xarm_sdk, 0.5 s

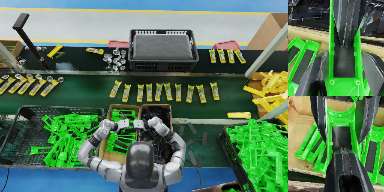R 266 73 160, -9 81 -58, 99 14 5, 0. L 263 99 164, 10 -68 -73, -99 -16 1, 39. Camera -97 0 1197, 51 1 -86, 3 -100 1
right.set_servo_cartesian([266.3, 73.3, 159.9, 175.4, -54.8, 101.7])
right.set_gripper_position(0)
left.set_servo_cartesian([262.8, 99.2, 163.8, 179.4, -43.2, -80.4])
left.set_gripper_position(418)

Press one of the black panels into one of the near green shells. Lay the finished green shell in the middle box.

right.set_servo_cartesian([267.7, 54.3, 185.7, 176.4, -54.2, 100.6])
right.set_gripper_position(426)
left.set_servo_cartesian([262.2, 97.7, 165.9, 179.7, -43.5, -80.8])
left.set_gripper_position(0)
